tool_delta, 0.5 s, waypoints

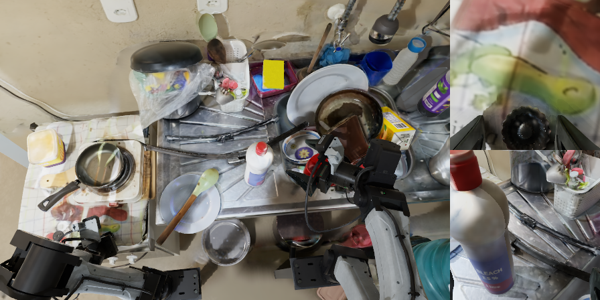R 180 696 278, -77 35 52, 57 2 82, 97. L -406 988 119, -18 85 50, 94 -1 35, 50. Camera 884, -1 92 40, 100 1 0

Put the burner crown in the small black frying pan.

R500500500500500500501 L499502500499500500488
